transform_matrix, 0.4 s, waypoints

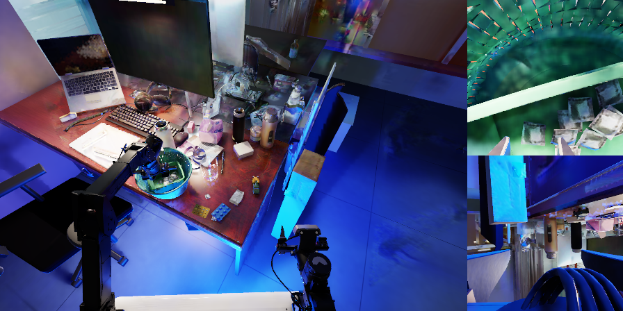R 238 -301 88, 96 1 -27, 0 100 4, 88. L 496 227 58, 27 5 -96, 14 -99 -1, 31. Camera -58 -69 839, 65 -3 -76, -3 -100 1
right matrix: -0.267 0.002 0.964 0.238 0.036 0.999 0.008 -0.301 -0.963 0.036 -0.267 0.088; gripper: 0.088
left matrix: 0.953 0.144 0.266 0.496 0.135 -0.990 0.051 0.227 0.271 -0.013 -0.962 0.058; gripper: 0.031

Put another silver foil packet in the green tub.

left matrix: 0.942 0.159 0.296 0.479 0.149 -0.987 0.058 0.198 0.302 -0.010 -0.953 0.122
